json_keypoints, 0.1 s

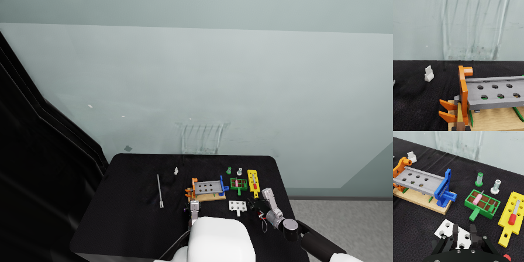R 417 -238 177, 75 46 -47, 52 -85 0, 18. L 428 83 77, 93 11 -35, 11 -99 -1, 14. Camera -79 65 1197, 70 2 -71, 5 -100 3
{"right": {"points": [327.1, -292.7, 234.0, 407.6, -221.4, 177.5, 427.3, -253.7, 177.5]}, "left": {"points": [316.0, 70.8, 119.1, 429.6, 66.7, 77.1, 425.9, 100.2, 77.5]}}

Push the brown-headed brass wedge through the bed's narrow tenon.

{"right": {"points": [327.1, -292.7, 234.0, 407.8, -221.6, 177.5, 427.2, -253.5, 177.6]}, "left": {"points": [317.7, 70.3, 118.3, 430.4, 72.5, 76.1, 428.4, 92.4, 76.3]}}
